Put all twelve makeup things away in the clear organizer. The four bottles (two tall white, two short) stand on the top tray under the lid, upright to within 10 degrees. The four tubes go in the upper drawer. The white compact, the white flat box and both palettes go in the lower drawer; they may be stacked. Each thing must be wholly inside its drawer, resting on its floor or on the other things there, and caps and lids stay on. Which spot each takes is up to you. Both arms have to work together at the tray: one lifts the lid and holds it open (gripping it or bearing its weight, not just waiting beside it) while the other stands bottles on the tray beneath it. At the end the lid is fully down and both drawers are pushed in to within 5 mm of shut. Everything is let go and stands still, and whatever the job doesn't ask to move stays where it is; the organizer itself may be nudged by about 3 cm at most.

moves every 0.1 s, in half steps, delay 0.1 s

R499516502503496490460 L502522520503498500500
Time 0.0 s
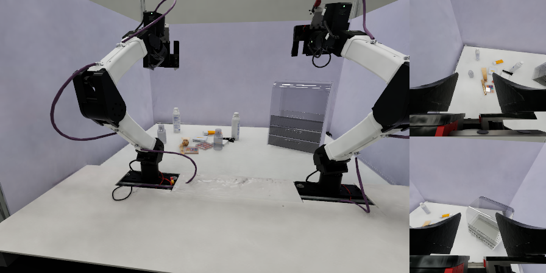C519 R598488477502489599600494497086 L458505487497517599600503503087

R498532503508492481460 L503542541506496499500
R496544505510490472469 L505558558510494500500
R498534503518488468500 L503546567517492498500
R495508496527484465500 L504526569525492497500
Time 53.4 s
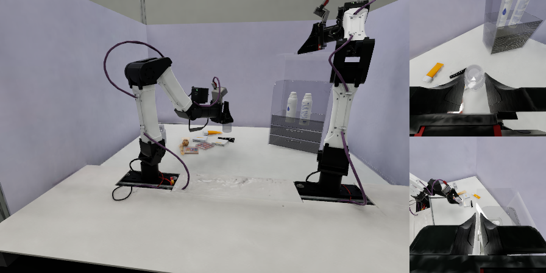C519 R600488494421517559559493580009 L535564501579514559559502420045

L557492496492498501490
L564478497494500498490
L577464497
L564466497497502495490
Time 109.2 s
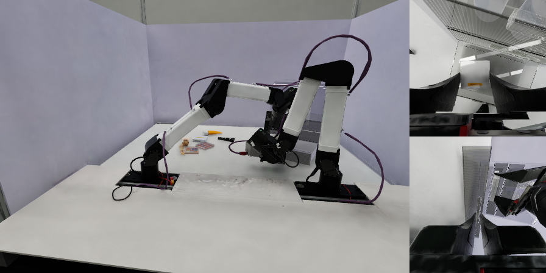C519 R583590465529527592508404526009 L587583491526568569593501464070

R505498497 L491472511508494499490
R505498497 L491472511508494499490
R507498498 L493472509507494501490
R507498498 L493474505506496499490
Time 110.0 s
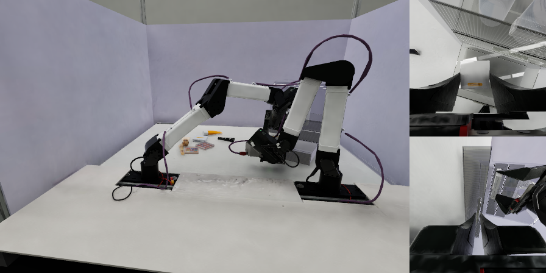C519 R583590465529527592508404526009 L586582492524566572594503466070

R507498498 L500480500
R507498498 L498480499
R506498499 L498480499
R507498498 L498482499
R507498498 L498480499
R507498498 L500482500
R507498498 L500480500
R507498498 L498480499
R506498499 L500506500
R506498499 L500530500498504499490
R506498499 L502554501498506499490
R506498499 L503560500497508498490
R506498499 L514532501499508492490
R506498499 L523510500500508487490
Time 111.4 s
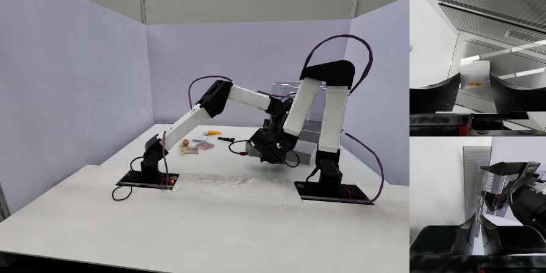C519 R583590465528527592507404526009 L583596491521568571593508465070

R506498499 L523494500500506487490
R506498499 L517496498499506492490
R506498499 L512496497498506493490
R506498499 L508498496498506496490
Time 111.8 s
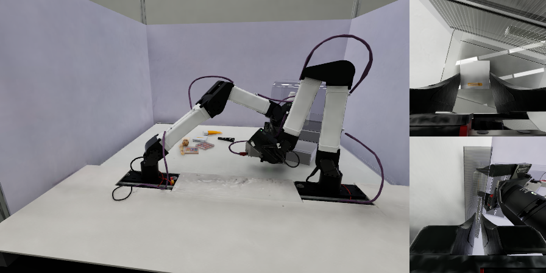C519 R583590465528527592507404526009 L585597492524566572594504465070

R506498499 L507498495497506498514
R504498498 L504496495496506499512
R504498498 L502496494496506499510
R504498498 L502496494496506499500
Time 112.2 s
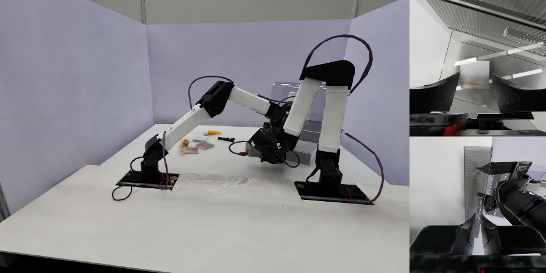C519 R583590465528527592507404526009 L586597492525565572594503465081

R506498499 L502496494497506500500
R506498499 L501496493496506502500
R504498498 L501458493496506502500
R504498498 L501420493496506502500
R504498498 L487388494496506502505
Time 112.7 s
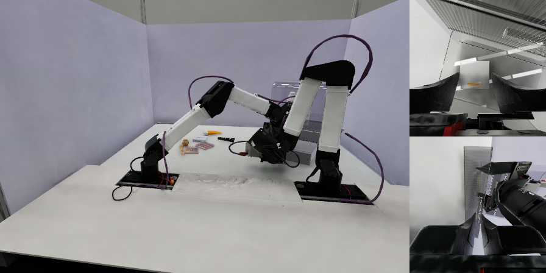C519 R583590465528527592507404526009 L586596492524565572594503465081

R506498499 L471366498496508499505
R506498499 L434400499495512503500
R504498498 L412424505492514504500
R504498498 L396450512492514504500
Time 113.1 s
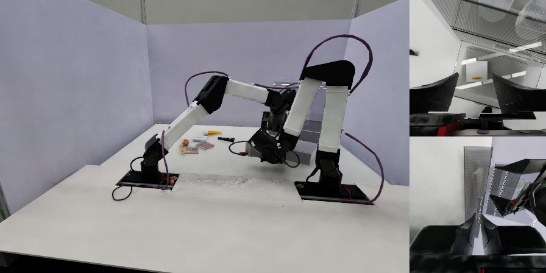C519 R583590465528527592506404526009 L580582491526566571593504463085

R504498498 L431464517494512498500
R506498499 L440474514495514496500
R506498499 L444480509495516496500
R504498498 L427482506494518498500
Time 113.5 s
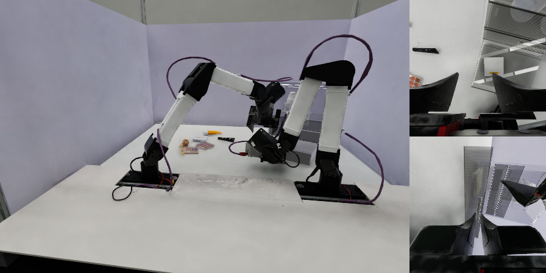C519 R583590465528527592506404526009 L567580494526568569592505460085

R504498498 L444472509495516493500
R504498498 L443462514497516490500
R506498499 L443464514497518490500
R504498498 L427478509494520495500
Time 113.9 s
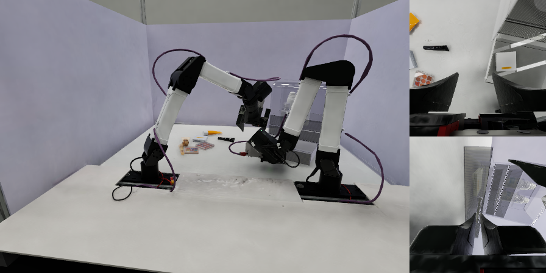C519 R583590465528527592506404526009 L553578496529569566590505456085

R504498498 L444480507495516496500
R506498499 L444478509497516495500
R506498499 L442482505497518495500
R504498498 L425488504494520498500
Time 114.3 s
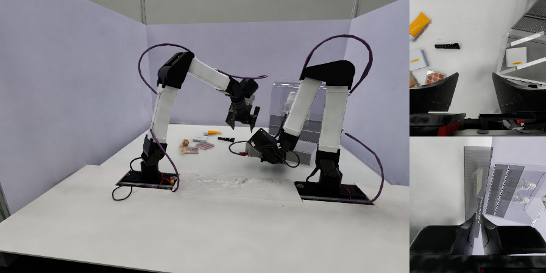C519 R583590465528527592506404526009 L544576498531570564589504454085

R504498498 L439484506495518496500
R504498498 L443482508497518495500
R506498499 L443486504497520495500
R506498499 L428494501494522498500
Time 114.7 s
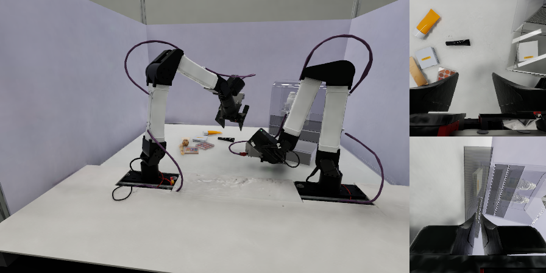C519 R583590465528527592506404526009 L532575500533571562587503451085

R504498498 L442492503494518498500
R504498498 L443490504495520496500
R504498498 L443492501495522496500
R506498499 L424502499493524499500
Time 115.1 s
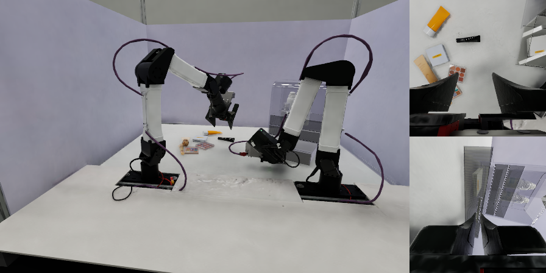C519 R583590465528527592506404526009 L519574503535572560585503448085

R506498499 L440498498496520499500
R506498499 L443496498496522499500
R504498498 L442502493494524498500
R504498498 L432508492491524498500
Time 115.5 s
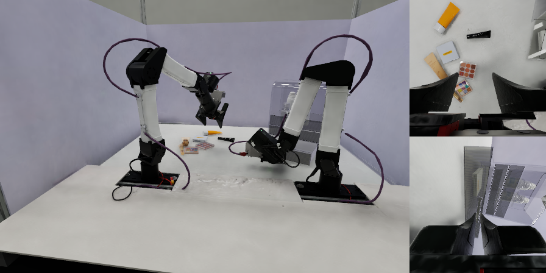C519 R583590465528527592506404526009 L508573505536572559583503445085

R504498498 L439508493493520499500
R506498499 L470520489493522499500
R506498499 L497536485494522498500
R504498498 L504546485492520497500
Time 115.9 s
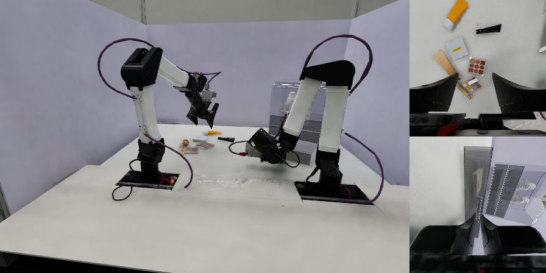C519 R583590465528527592506404526009 L501575506537573557581503442085

R504498498 L504544495494514495500
R504498498 L508534503497512495500
R506498499 L509530505497510495500
R506498499 L509530502497510495500
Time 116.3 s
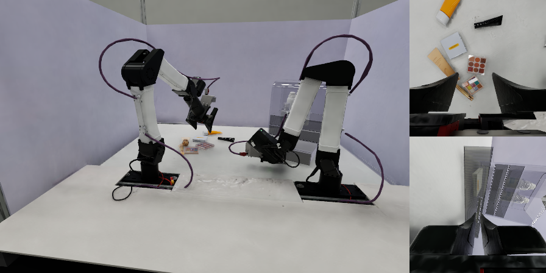C519 R583590465528527592506404527009 L500580506538574555580503440085

R504498498 L507530501497510495500
R504498498 L507530501497510495500
R504498498 L507530501495510496500
R504498498 L508524499494510495500
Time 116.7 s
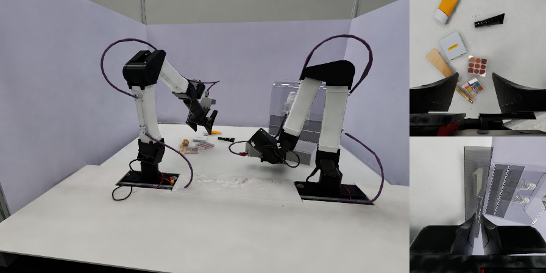C519 R583590465528527592506404527009 L500582506539574555580503440085

R506498499 L508518496494510495500
R506498499 L507514495495508493500
R504498498 L508512493497508495500
R504498498 L508512493497508495500
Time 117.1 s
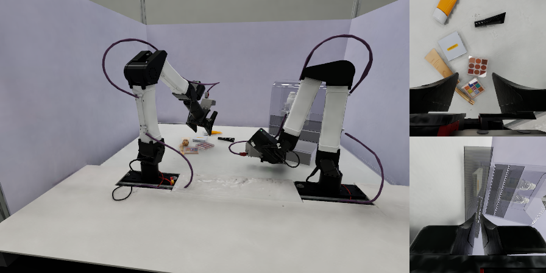C519 R583590465528527592506404527009 L500583507539574555580503440085

R504498498 L508512493495508496500
R506498499 L508510493495508496500
R506498499 L508510493495508496500
R504498498 L508510493495508496500
R504498498 L508510493495508496500
R506498499 L508510493495508496500
R506498499 L508510493495508496500
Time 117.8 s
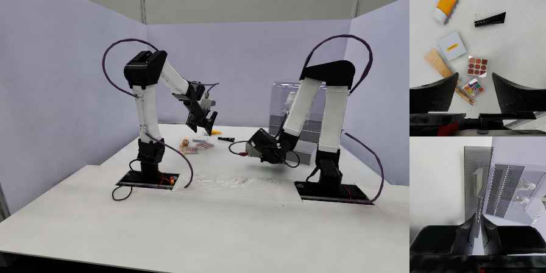C519 R583590465528527592506404527009 L500583507539574555580503439085

R504498498 L508510493495508496500
R504498498 L505510497495506496500
R504498498 L502506497
R506498499 L501504498
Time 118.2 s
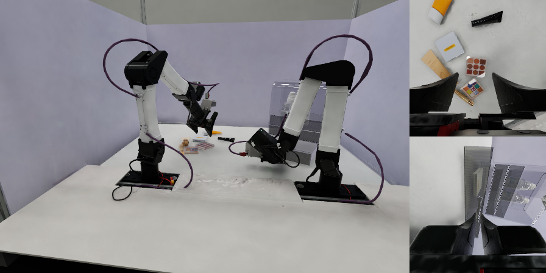C519 R583590465528527592506404527009 L500584506542574553578501437085

R506498499
R504498498
R504498498 L508528509501504498492
R504498498 L514552518502508497492
